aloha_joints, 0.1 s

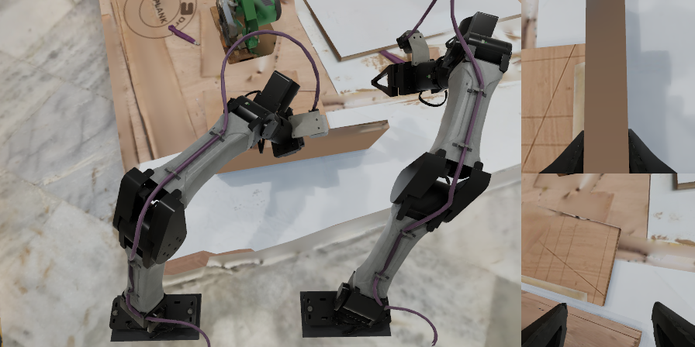R joints -24 130 138 -78 -40 -34, 497 -334 238, 51 47 -72, 38 -87 -30, 57. L joints -38 119 105 -44 17 42, 386 -129 157, 21 -53 -82, -98 -15 -15, 22. Camera 7 -34 829, 40 0 -92, -2 -100 -1
[-0.656, 2.085, 1.829, -0.771, 0.301, 0.724, 0.24, -0.419, 2.277, 2.415, -1.353, -0.697, -0.590, 0.64]

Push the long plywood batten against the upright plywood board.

[-0.634, 2.138, 1.897, -0.879, 0.390, 0.708, 0.00, -0.428, 2.297, 2.437, -1.344, -0.720, -0.566, 0.65]
